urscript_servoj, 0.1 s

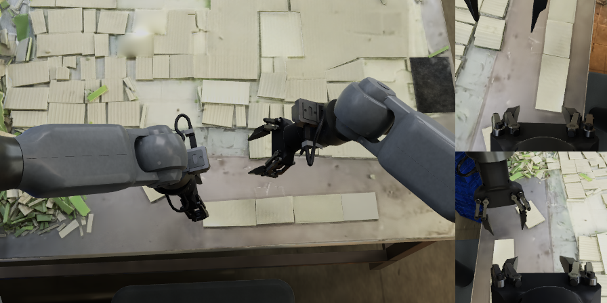R joints 38 28 -83 99 50 -22 -52, 459 -131 142, 3 57 -82, 100 -5 0, 71. L joints -50 -77 106 -100 -96 35 9, 393 -28 67, 0 -25 -97, -99 -16 4, 72. Camera 99 -66 1251, 32 -1 -95, -5 -100 0
servoj([0.6599, 0.4856, -1.4550, 1.7272, 0.8754, -0.3800, -0.9110]) # right
rq_move(51) # right
servoj([-0.8721, -1.3456, 1.8499, -1.7527, -1.6777, 0.6183, 0.1605]) # left
rq_move(51) # left

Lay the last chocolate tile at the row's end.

rq_move(49) # right
servoj([-0.9363, -1.3585, 1.9149, -1.7213, -1.7315, 0.6482, 0.1909]) # left
rq_move(48) # left
